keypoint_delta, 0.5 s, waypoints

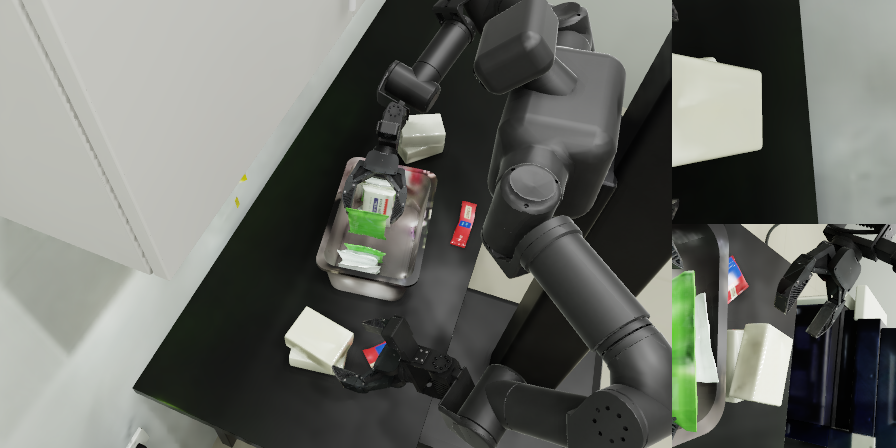R 74 988 747, -23 43 -87, -97 -2 25, 93. L 21 1051 479, -75 47 48, 54 0 84, 108. Camera 1167, 1 80 60, 100 -1 0

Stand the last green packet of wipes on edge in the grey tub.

R503527498474497506525500494 L500500500498500496503500504
